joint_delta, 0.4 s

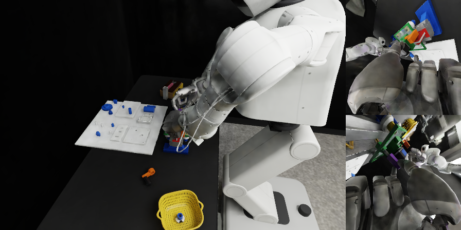R joints 61 -43 -13 94 -74 -42 8, 367 42 144, 5 91 -41, -100 1 -8, 12, tips -41 -85 194, -41 -104 195, -24 -78 97, -5 -82 91, 16 -87 80. L joints 109 -55 -62 112 -66 -37 -4, 352 171 153, -3 -50 -87, 100 5 -6, 47, tips -50 67 199, -48 124 199, -25 77 99, -5 79 94, 14 83 85. Camera 247 833 733, 15 -78 -61, -98 -19 0

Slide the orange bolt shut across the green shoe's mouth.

R500500500500500500500488t500500500i500500500 L468447495464523508609457t510519492i508475491l500500500
